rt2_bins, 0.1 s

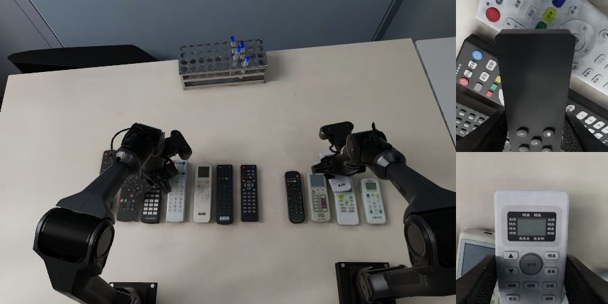R 287 -269 61, 14 1 -99, 11 -99 1, 53. L 304 218 62, -12 18 -98, -88 -47 3, 39. Camera 5 12 886, 40 0 -92, -7 -100 -4

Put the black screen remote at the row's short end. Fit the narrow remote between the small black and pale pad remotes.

0 122 117 128 128 128 126 159 126 107 128 128 127 91 196
